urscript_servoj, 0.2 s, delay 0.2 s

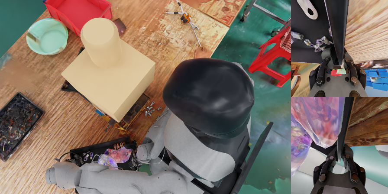R joints -50 -107 -10 -63 82 30 -40, 161 296 37, 13 51 -85, -59 -65 -48, 9. L joints 2 -62 89 -40 155 41 -4, 472 463 45, 17 -17 -97, 68 74 -1, 12. Camera 137 193 1350, 15 -22 -97, -83 -56 0
servoj([-0.8678, -1.8635, -0.1764, -1.1030, 1.4230, 0.5191, -0.6945]) # right
rq_move(236) # right
servoj([0.0390, -1.0836, 1.5562, -0.6901, 2.7012, 0.7126, -0.0705]) # left
rq_move(230) # left

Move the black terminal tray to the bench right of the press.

servoj([-0.8668, -1.8596, -0.1683, -1.1206, 1.4261, 0.5274, -0.7076]) # right
rq_move(255) # right
servoj([0.0121, -1.0808, 1.5621, -0.7186, 2.7112, 0.7026, -0.0715]) # left
rq_move(255) # left
